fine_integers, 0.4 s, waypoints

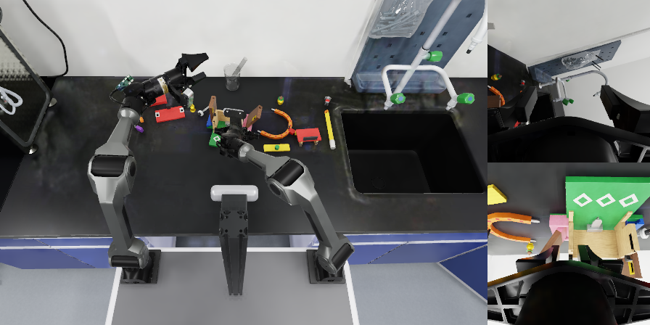R 491 -18 98, 75 -15 -65, 19 98 -1, 25. L 532 96 370, 56 -83 -2, -22 -18 96, 86. Camera -199 -12 1038, 50 -2 -87, -1 -100 2
49107,-1766,9835,2065,22657,-1125,2507,53189,9650,36970,16137,2527,6862,8600

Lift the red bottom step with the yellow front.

48181,-8938,11288,1506,24405,-1921,6530,53190,9647,36955,16146,2532,6879,8600
